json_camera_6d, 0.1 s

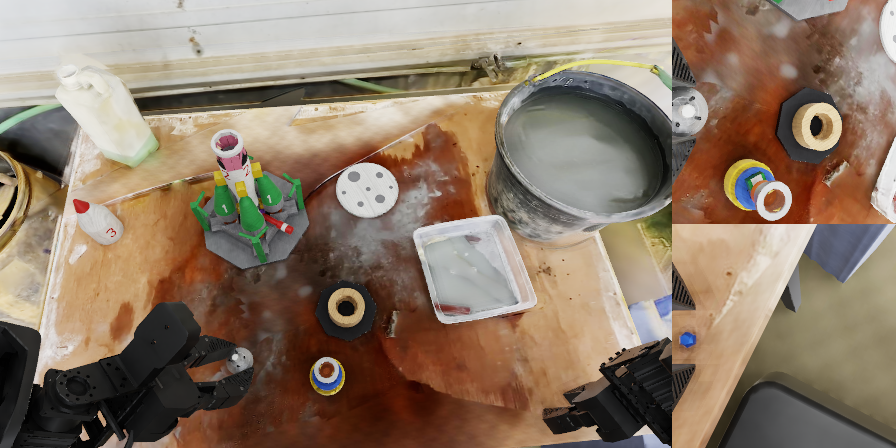R 352 286 682, 0 43 90, -85 48 -23, 38. L -139 191 601, 37 9 92, 65 69 -33, 35. Camera 761, 0 -44 -90
{"right": {"position": [0.352, 0.286, 0.682], "rotation": [0.530, 0.767, -0.362, -0.848, 0.480, -0.225], "gripper": 0.038}, "left": {"position": [-0.139, 0.191, 0.601], "rotation": [0.665, -0.721, -0.194, 0.649, 0.686, -0.328], "gripper": 0.035}}

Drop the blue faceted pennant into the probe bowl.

{"right": {"position": [0.352, 0.291, 0.688], "rotation": [0.530, 0.765, -0.366, -0.848, 0.477, -0.231], "gripper": 0.037}, "left": {"position": [-0.139, 0.191, 0.601], "rotation": [0.665, -0.721, -0.195, 0.648, 0.687, -0.329], "gripper": 0.000}}
